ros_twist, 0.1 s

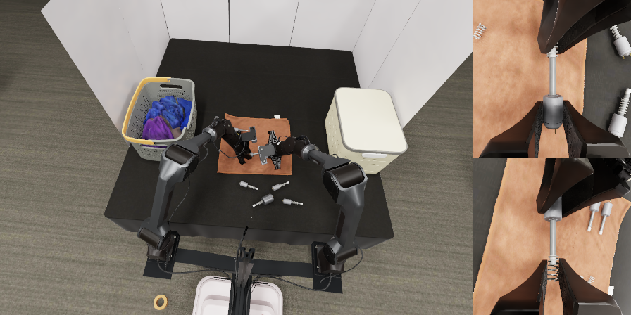R 414 -66 92, 39 39 -84, 84 23 49, 11. L 404 8 77, 3 -50 -87, -99 -14 5, 21. Camera -198 22 1031, 52 3 -85, 7 -100 0

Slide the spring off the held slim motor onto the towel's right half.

right_twist: {linear: {x: 0.081, y: -0.079, z: -0.020}, angular: {x: 0.18, y: 0.36, z: -0.17}}
right_gripper: {position: 0.006}
left_twist: {linear: {x: 0.030, y: 0.054, z: -0.023}, angular: {x: 0.16, y: 0.01, z: -0.11}}
left_gripper: {position: 0.010}
